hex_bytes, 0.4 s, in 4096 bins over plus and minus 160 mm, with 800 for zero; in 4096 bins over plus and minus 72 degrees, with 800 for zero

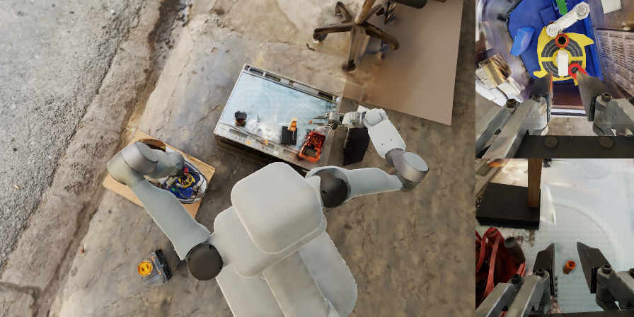R 410 1272 558, -75 61 24, 13 -22 97, 25. L -294 1364 272, 0 100 0, -73 0 69, 25. Camera 1531, 0 96 27, 100 0 0

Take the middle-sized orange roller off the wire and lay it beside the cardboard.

97F786799821763641C12800800800800800800BDD
